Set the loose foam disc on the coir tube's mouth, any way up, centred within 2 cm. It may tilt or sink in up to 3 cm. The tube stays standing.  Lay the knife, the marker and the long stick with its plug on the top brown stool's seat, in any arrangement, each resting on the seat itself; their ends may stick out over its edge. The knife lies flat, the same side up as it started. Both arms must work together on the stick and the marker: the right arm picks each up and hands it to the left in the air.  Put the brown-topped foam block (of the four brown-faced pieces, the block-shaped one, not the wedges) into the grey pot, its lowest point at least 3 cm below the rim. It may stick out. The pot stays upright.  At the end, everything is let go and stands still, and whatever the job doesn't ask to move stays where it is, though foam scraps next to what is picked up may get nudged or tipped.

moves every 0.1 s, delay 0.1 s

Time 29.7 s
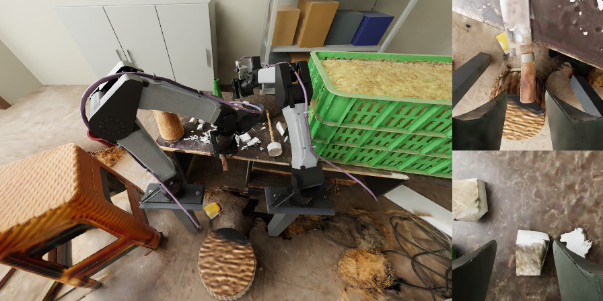C550 R514626457451561563584512554063 L495629350490591541598503517043

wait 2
R499505504500500500491 L500507500
R499512507500500500491 L500514500
R499523506500500500494 L499522500
R500539501 L497527499
R501547496496499499500 L497525498
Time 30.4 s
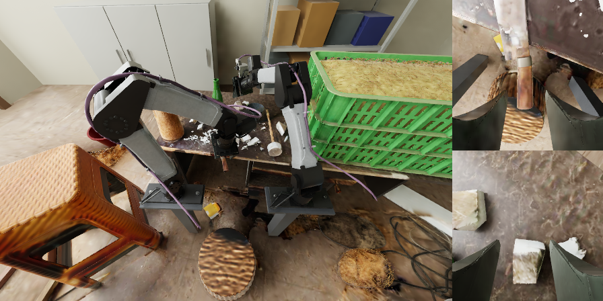C550 R514624461451557566583509554056 L496634350491591541598502517043

R502551491494499499500 L496523498
R503545489492500499500 L497514499
R503538488492500499500 L497507499
R502530489493500499500 L498503499
R502527489494500499500 L499502500
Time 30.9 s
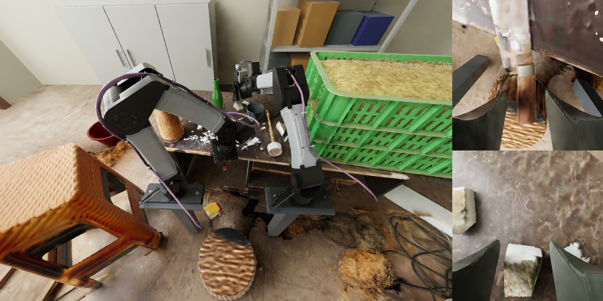C550 R514630462450556566583509555056 L495640350490591540598503517043

R502527489494500499500 L499502500
R502527489493500499500
R501521491494500499500
R501515494496500499500
R500508496
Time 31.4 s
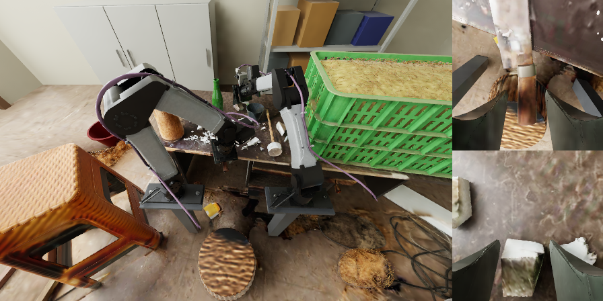C550 R514635460451559564583511554056 L495641350490591540598503517043

R500504498
hold
hold
hold
R500501500500500500472 L500500500499500500463
R499501500500500500472 L500500500500500500463
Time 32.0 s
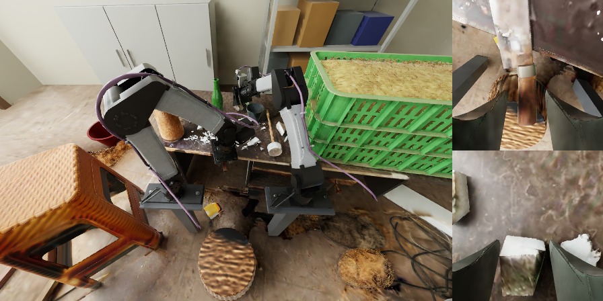C550 R514637460451560563583511554050 L495641350490591540598503517034

R499500500500500500484 L500500500500500500481
R500500500500500500487 L500500500500500500486
R500500500500500500487 L500500500500500500486
R499500500500500500487 L500500500500500500486
R499495501 L501495500
R499489502 L502489501
R499489502 L503489502
R499489503 L506490504
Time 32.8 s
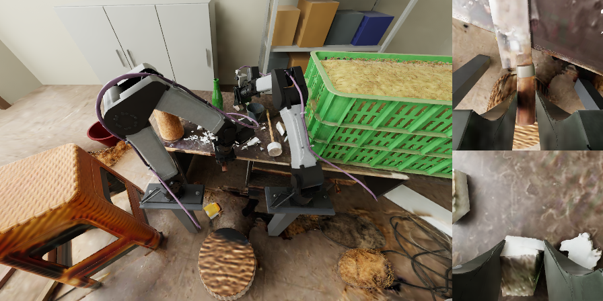C550 R514637459451561562583512554041 L494641349489591540598505517021

R498489504 L509490505501500496490
R498489504 L509490505501500496490
R498489504 L509490504501501496490
R498490505 L509490504501500496490
R498490505 L508491504502500497490
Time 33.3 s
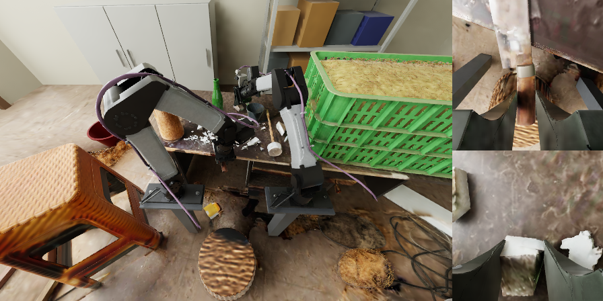C550 R514637459451562562583512554041 L494640349489591539598505517021

R499491505 L505493504
R499494503 L502496502
R499495502 L500498501
R499497501
R500498500
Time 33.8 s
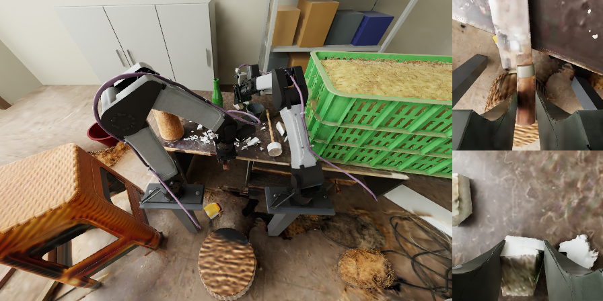C550 R514635460451561563583512554041 L496638350491591540599502517021

R500498500
hold
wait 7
R500487500 L501489500
R500476500 L500478500
R505456494497503498490 L496461501497494495490
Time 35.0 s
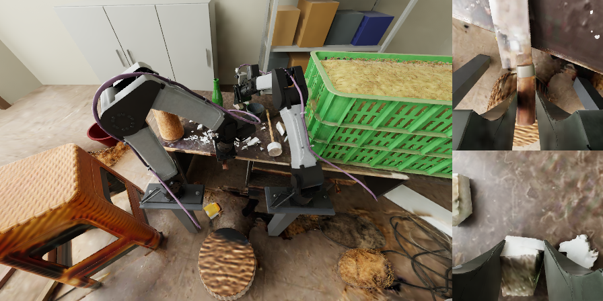C550 R514635459451562562583512554041 L495636350489591540599504517021

R510435492496506496490 L491450501495489491490
R523425482493511491490 L482453499491480485490
R533420476492515488490 L478460496488475481490
R541428465490516484490 L475470493486472480490
R546441458488517482490 L477474492485471480490
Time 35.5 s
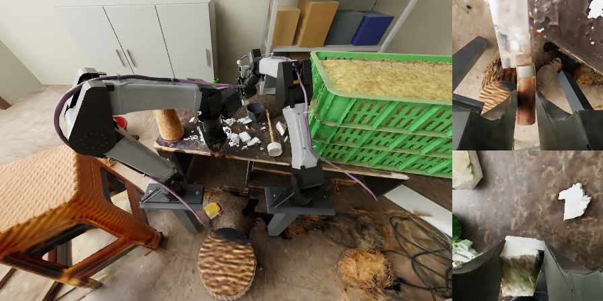C550 R522621447464580549589513543041 L485617350492595532592495539021

R543465460490515482490 L478476495486471480490
R539482465493513484490 L477477500488470480490
R528502478496509489490 L471477507491471482490
R519519485497506493490 L466478512493472484490
R512517494499504496490 L456479514496478488490
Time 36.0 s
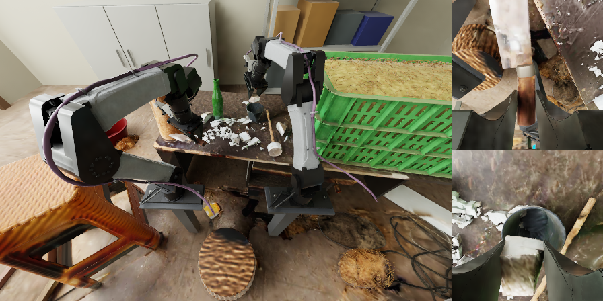C550 R533612432486591540595502530041 L468606352500598517561486578021

R510509494498503497490 L449480514497483492490
R508497497500502498490 L440481507498489497490
R507495498 L435482500498494501490
R507495498 L432482489498500504490
R507495498 L431483482496503506490
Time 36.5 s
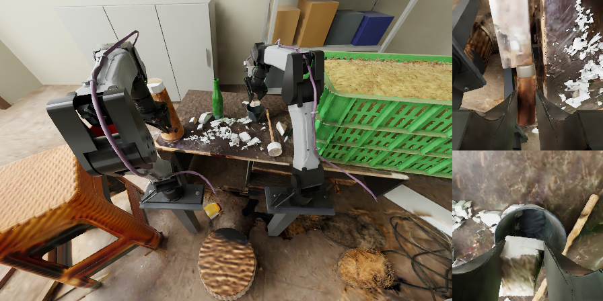C550 R534617431488592538596500529041 L441596355496599515530486595021

R506495498 L431484474495506507490
R505495498 L431485468494508507490
R503496498 L432486462494509506490
R501498499 L432487459494510505490
L433490456495511504490
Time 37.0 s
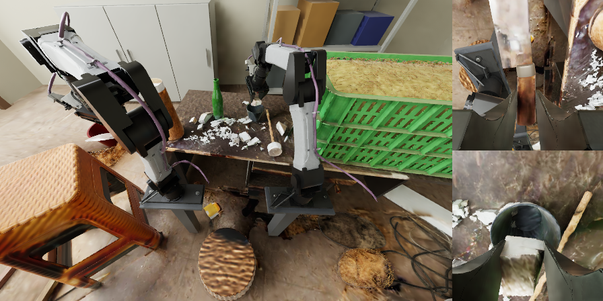C550 R536615431490591539596499528041 L411587343485598510524494597021

R500502499 L434492454497512504490
L436496452499512504490
R500502499 L437499452502512504490
L439503450503512505490
L441507449505512506490
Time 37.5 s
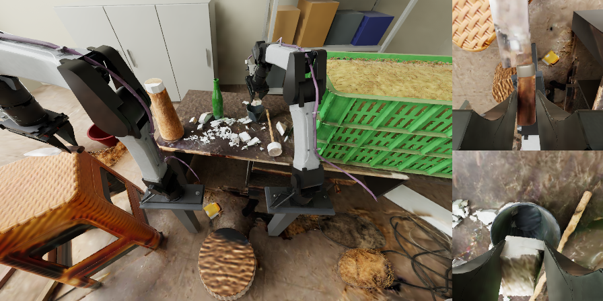C550 R536615431490591539596499528041 L384583320476597504525502597021

L446511446505512507490
L449514444505512508490
L457522448505511508490
L463530454505511508490
L477536476506510504490
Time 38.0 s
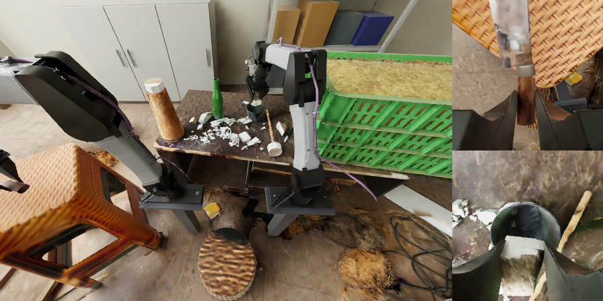C550 R536615431490591539596499528041 L364586293465593505528506596021

L489543495507509500490
L497537508507508497490
L499526510507506497490
L498516508506504499490
L497514508506503499490
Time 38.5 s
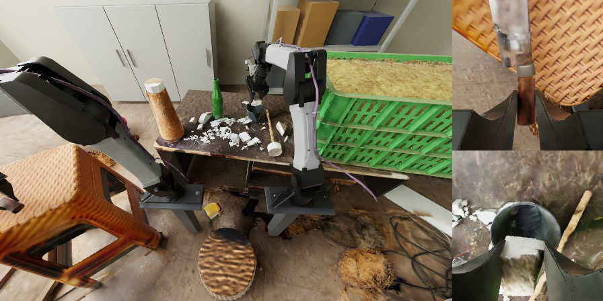C550 R536615431490591539596499528041 L360594287463593507533506594021

L498513508506503499490
L498513508506503499490
L499511507506503499490
L499508505504502499490
L499505502
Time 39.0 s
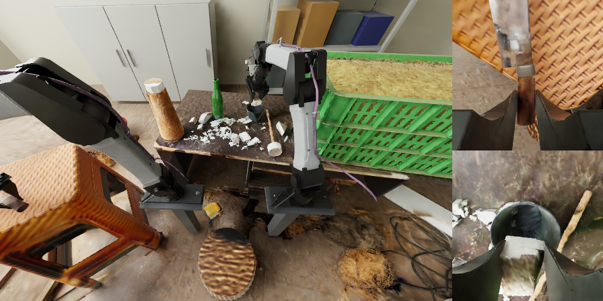C550 R536615431490591539596499528041 L360596289463592511535503594021

L499503500
L500502499
hold
hold
hold
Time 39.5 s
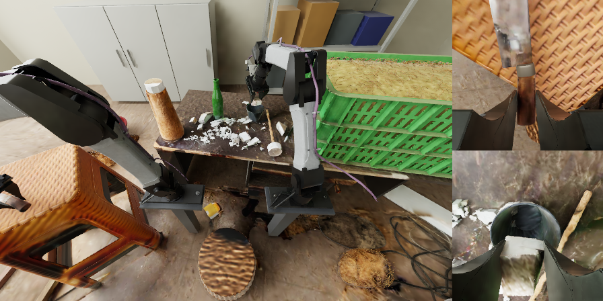C550 R536615431490591539596499528041 L360597289463592513536501593021

hold
R500510500 L491503500
R500520499 L482506500500498500490
R500527500 L480512500
R500526500 L482513501499497501490
R500522502 L489511501499497502490
R500519502 L496515503
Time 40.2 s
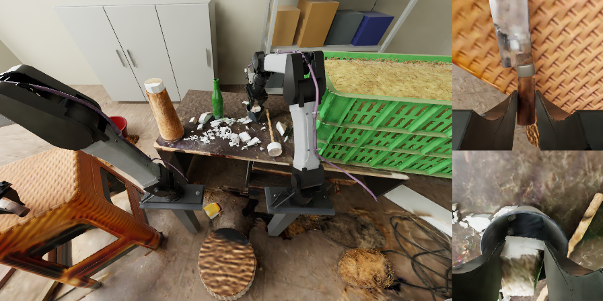C550 R536626430490592538596499528041 L354603288463592513534501594021

R499511502 L501513505
R499505501 L502506505
R499501502501500500514 L500500504499499500519
R499499503502500500510 L499499504499500500519
R499499504502500500507 L500498504499500500515
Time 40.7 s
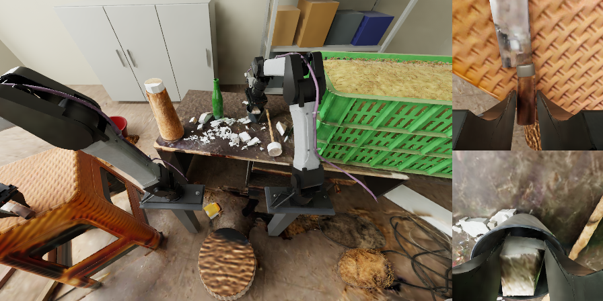C550 R537630429490592538596499528047 L354607288463592513533500594030

R499499504 L500498505
R498487504 L500498504
R498477505 L501498502
R498459509 L501498500
R496445516504500501500 L501498499
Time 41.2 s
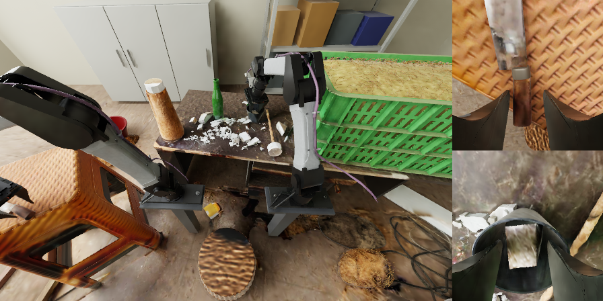C550 R537627428490593535596499528051 L354607289463592513533500594038

R505454502505506501500 L501498500
R515472485504511501500 L501498500
R529487462502517501500 L501498501
R537484452504520501500 L500498501
R540490451507522500487 L500498501
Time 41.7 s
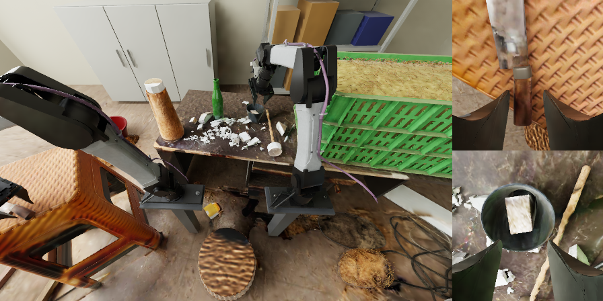C550 R541615422493592539598500518051 L354607289463592512533501594038

R538500453509522499487
R528524464505518499493 L501498500
R521542474502513498500
R512546487499508498500
R507542490497505498500
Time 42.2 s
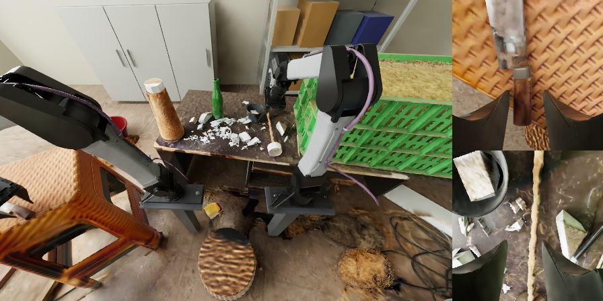C550 R553621407502587550600500495038 L354607289463592512533501594038

R504522498499503499500
R503514499
R503511498498501498500
R503510499498501498500
R503510498497501498500
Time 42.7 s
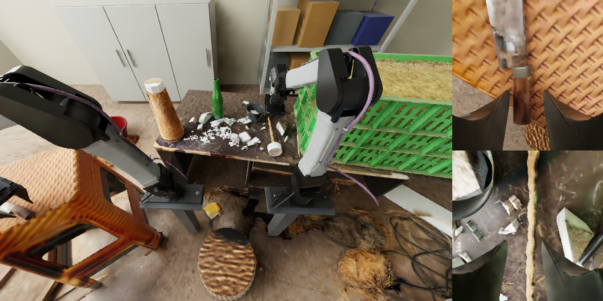C550 R554626406503586550600500493038 L354606289463592512533501594038

R503509499497501498500
R502508499
R501506500
hold
hold
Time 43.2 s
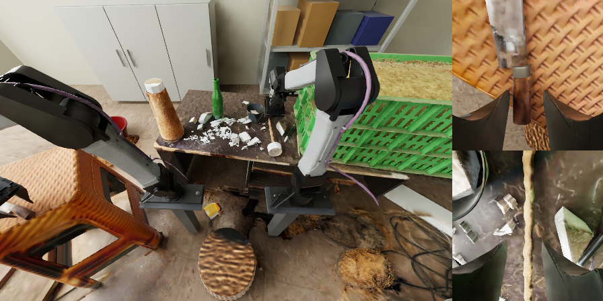C550 R554629406505588548600498492038 L354606289463592512533501594038

hold
R499498501
R499498501
R499498502
R499498502
R499498502
R499497502
R499497502
R499498502
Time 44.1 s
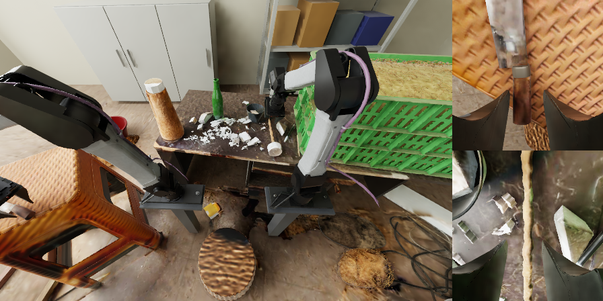C550 R555629405506588547600498492038 L354606289463592512533501594038

R500499501
R500499501
hold
R501506501
R503513500
R503522499
R503530494
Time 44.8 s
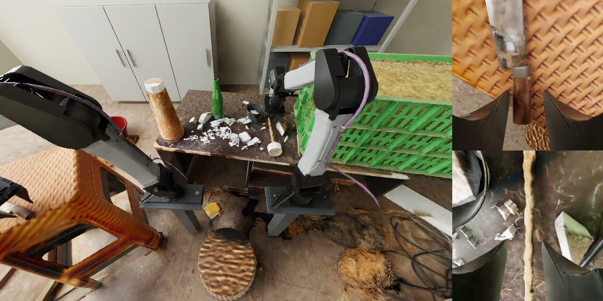C550 R554629408505586550600499492038 L354606289463592512533501594038

R504535488496500500500
R504534487496500500500
R504524488496500500500
R504516489496500500500
R504511490
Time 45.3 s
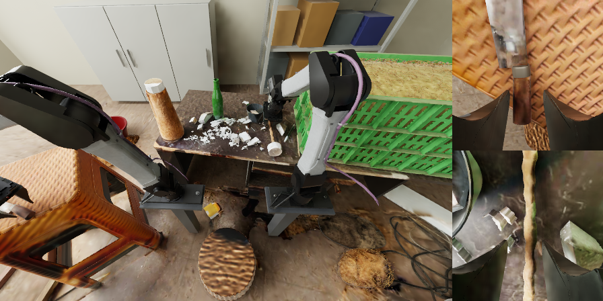C550 R554637408505586550600499492038 L354606289463592512533501594038

R504510491
R504510491
R503510491
R502509492
R502508492
R502508492
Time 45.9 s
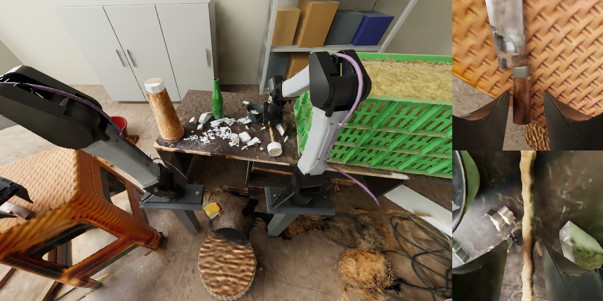C550 R555637408505586550600499491038 L354606289463592512533501594038

R502508492
R502508492
R502503491498500499484
R502498490498500499484
R504499488497500498490
R506501487497501497500
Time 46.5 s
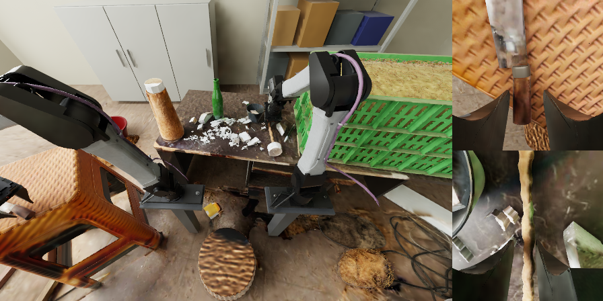C550 R554637408503586550600501492024 L354606289463592512533501594038

R506505489498500497500
R505508489498500497500
R505508490498500498500
R505508490497500498500
R505508490497500497500
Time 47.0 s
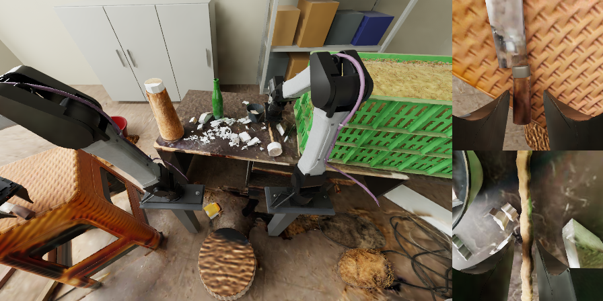C550 R554637407503586551600501492024 L354606289463592512533501594038

R505508490497500497500
R505508490497500498500
R505508490497500497500
R505508490497500497500
R505508490497500497500
R503500491497499497509
R502491492496499497509
R500491485497499498506
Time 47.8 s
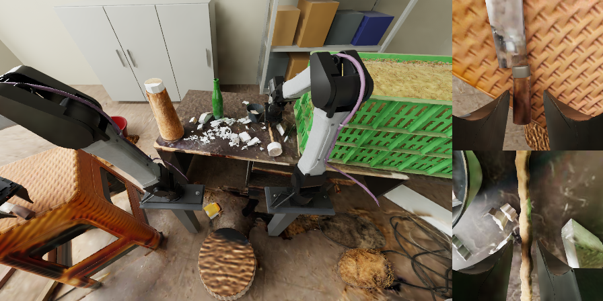C550 R554637406504586550600500492028 L354606289463592512533501594038

R498490482
R497492484
R498492489503499499500
R498496497504499499500
R497501501504499499500
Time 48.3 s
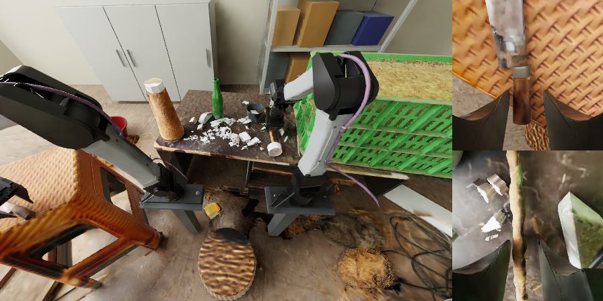C550 R555639399505589545600499492031 L354606289463592512533501594038

R497499502504499499500
R497497501
R497496500
R497497499
R497496499
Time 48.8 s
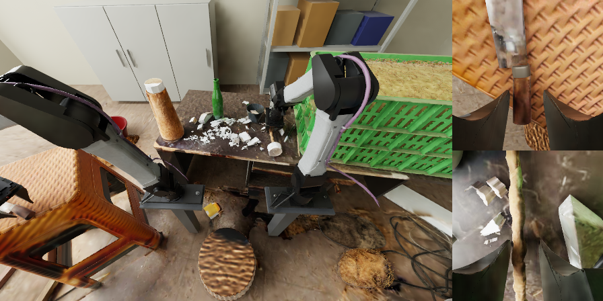C550 R555640400505588548600499492031 L354606289463592512533501594038

R497497499
R497497499
R498497500
R498497501
R499497501
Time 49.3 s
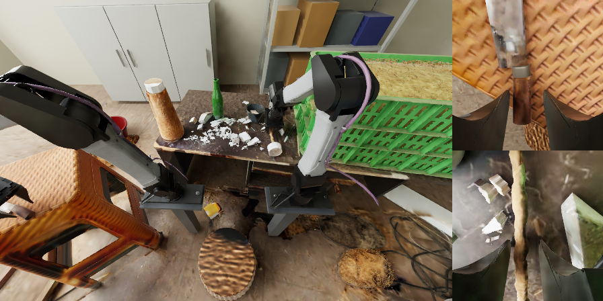C550 R555640399505588548600498492031 L354606289463592512533501594038

R500497501
R500497501
R500497502
R500497502
R500498501
R500498501
R500498501
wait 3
R500500501500500501468 L497490500
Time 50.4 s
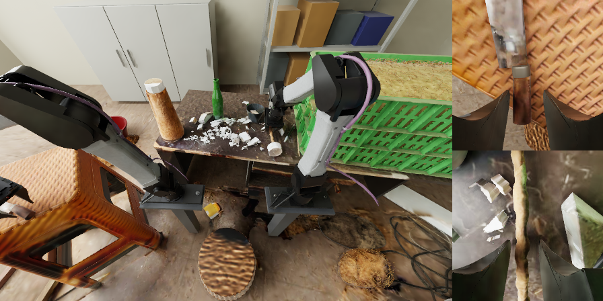C550 R555640399505587548600498493031 L354606289463592512533501594038

R500500502500500501468 L495479499
R500500502500500500486 L499463504501502500500
R500500502500500500486 L502456510502504501500
R500500502500500500486 L523469528505509498500
L539480542507514497500
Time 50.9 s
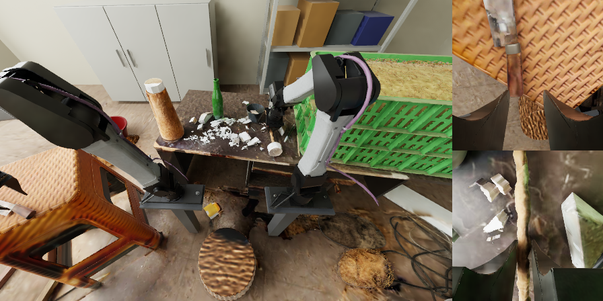C550 R555640399505587548600498493015 L359596291468594515534496594038

R500489502 L553486553509517497515
R500479502 L559490555510517498515
R500463504 L560494555511517497509
R499450507504500501490 L561496556511517496500
R499441501508502510490 L560496555511517496500
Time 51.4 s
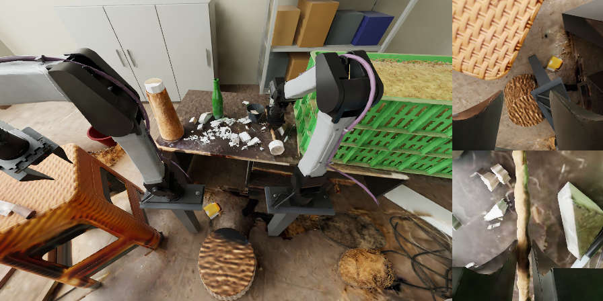C550 R555634397506590544600497493015 L384590312478592531551483584053

R500439491510505519490 L561496554511516496500
R477446482508503524490 L563494553511515495500
R452454479506499527490 L564494552511514493500
R431465476502494527490 L566492549511512491500
R422470473499492526490 L568492547511511489500
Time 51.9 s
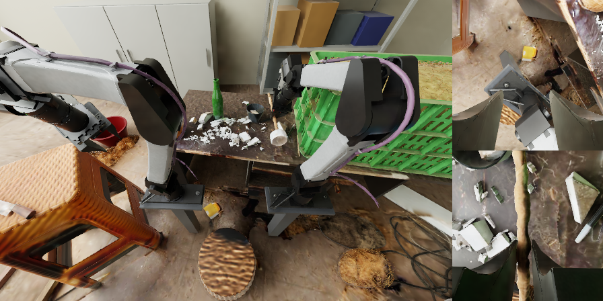C550 R548611392488583554598519493015 L412587334492588547570472565053

R422472471498492526490 L572490542511511486500
R423471470497493526490 L575488538510511483500
R424470470496493528490 L576488530508510480500
R424471471496493530490 L575488524505509479500
R426472473495492530490 L571490516503508479500
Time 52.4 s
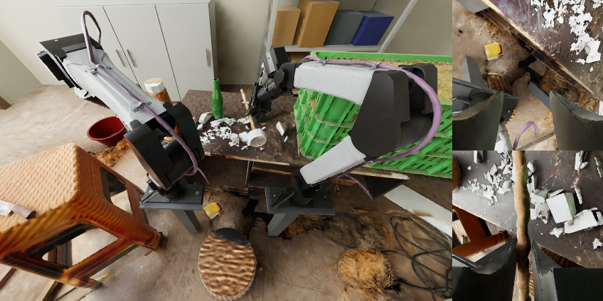C550 R517599382455573551587548507015 L443582349517580558581456538053

R428477472492492528490 L569491510501507478500
R443487475490493522490 L565494504500505478500
R457495480490495516490 L562496502498505479500
R476505488490498509490 L558500498496503480500
R488512492491499504490 L554503497495501481500
